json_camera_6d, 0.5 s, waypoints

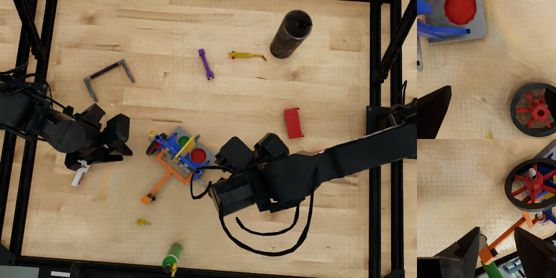R -197 38 685, 60 38 70, 79 -38 -47, 29. L 71 69 683, -21 -2 98, 72 -68 14, 79. Camera 756, 0 -12 -99
{"right": {"position": [-0.197, 0.038, 0.685], "rotation": [-0.088, -0.845, 0.528, 0.795, -0.379, -0.474], "gripper": 0.029}, "left": {"position": [0.071, 0.069, 0.683], "rotation": [-0.658, -0.736, -0.158, 0.724, -0.676, 0.138], "gripper": 0.079}}

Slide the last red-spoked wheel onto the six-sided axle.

{"right": {"position": [-0.201, 0.085, 0.679], "rotation": [0.342, -0.919, 0.198, 0.769, 0.152, -0.620], "gripper": 0.029}, "left": {"position": [0.102, 0.042, 0.690], "rotation": [-0.616, -0.737, 0.280, 0.783, -0.613, 0.108], "gripper": 0.080}}
